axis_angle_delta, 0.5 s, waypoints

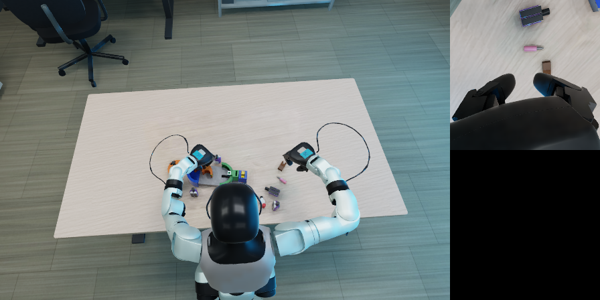R 301 -248 175, 0 0 -100, 70 72 0, 23, tips -11 67 126, -10 97 124, -47 42 56. L 372 117 79, 3 2 -100, 52 -86 0, 22, tips 10 65 126, 11 95 129, 46 40 54. Camera -112 27 1105, 47 -1 -88, -5 -100 -2

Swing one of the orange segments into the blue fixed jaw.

right position: 0.0 0.0 0.0; rotation: 0.51 -0.23 0.83 0.1; gripper: 2.6; thumb: 0.0 0.0 0.0; index: 0.0 -0.1 0.0; middle: 0.0 0.0 0.0
left position: 0.2 0.0 0.3; rotation: -0.06 -0.97 -0.24 0.5; gripper: 3.0
